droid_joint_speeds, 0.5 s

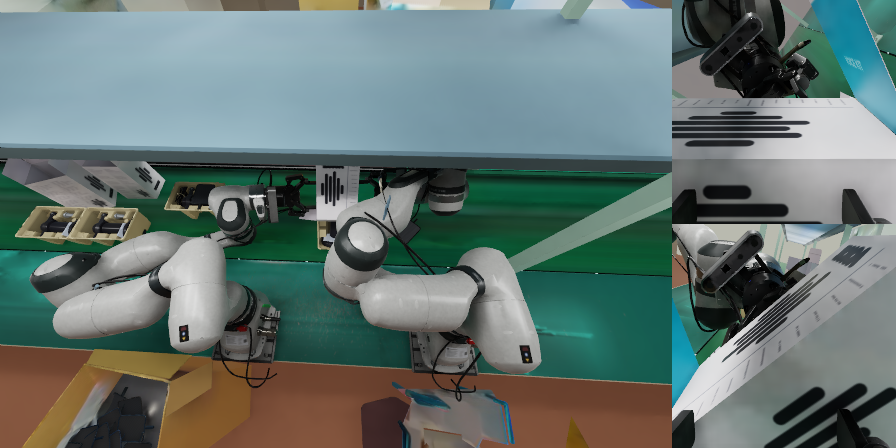R joints -87 -77 100 -155 145 41 -145, 388 -35 210, 2 98 -17, 97 2 24, 89. L joints -75 -92 118 -162 33 159 141, 379 109 211, 16 -98 -13, -58 1 -82, 89. Camera -100 -1 923, 46 4 -89, 5 -100 -2

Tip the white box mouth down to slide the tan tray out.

[-0.10, -0.01, 0.02, 0.12, -0.03, 0.02, 0.13, 0.01, -0.09, -0.02, -0.04, 0.10, -0.07, -0.03, -0.12, 0.00]
